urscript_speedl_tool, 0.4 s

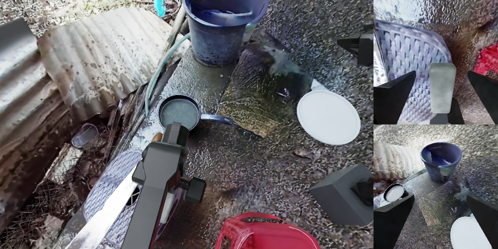R 386 352 384, -41 62 67, 86 2 51, 86. L -48 626 84, -3 100 -9, 95 0 -32, 86. Camera 646, 0 91 41, 100 0 0

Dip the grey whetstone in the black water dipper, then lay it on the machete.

speedl(in_tool([0.000, 0.000, 0.000, 0.00, 0.00, 0.00]), a=5) # right
rq_move(0) # right
speedl(in_tool([0.000, 0.000, 0.000, 0.00, 0.00, 0.00]), a=5) # left
rq_move(165) # left
